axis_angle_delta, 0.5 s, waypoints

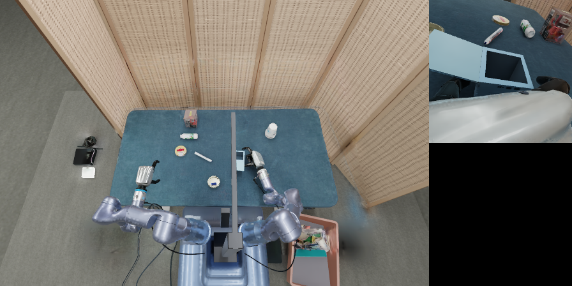R 468 -116 69, 21 91 -36, 96 -11 27, 89, tips -2 80 135, -9 154 141, -21 78 98, -34 85 78, -49 82 69. L 315 366 200, 47 -40 -79, 86 1 51, 90, tips -11 73 139, -1 151 141, 12 80 93, 28 85 80, 45 83 72. Camera -127 32 1411, 46 2 -89, 2 -100 -1

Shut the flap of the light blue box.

right position: -3.5 -0.1 2.2; rotation: -0.10 -0.99 -0.12 6.5; gripper: 9.6; thumb: 0.0 0.0 0.0; index: 0.0 0.0 0.0
left position: 0.0 0.0 0.0; rotation: -0.68 -0.43 -0.59 0.1; gripper: 9.6; index: 0.0 0.0 0.0
